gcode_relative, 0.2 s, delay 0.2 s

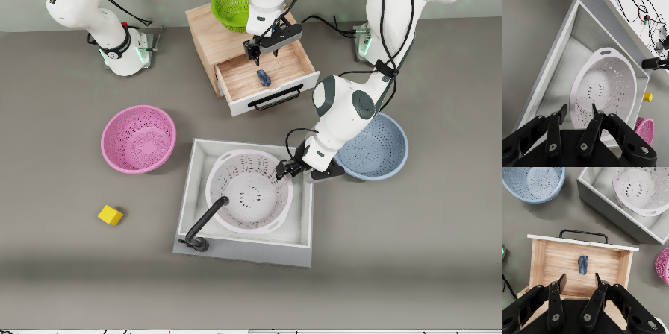R 195 49 253, 0 0 -100, 48 -88 0, 65. L 550 104 132, 18 -44 -88, 29 -83 48, 58. Camera 843 23 1026, -34 -3 -94, 1 100 -4

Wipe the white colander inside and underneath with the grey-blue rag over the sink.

T1 G91 G1 X0.0 Y0.0 Z0.0 A0.0 B0.0 C0.0 S64.5
T2 G91 G1 X-0.9 Y2.1 Z5.0 A0.0 B0.2 C-0.1 S58.9
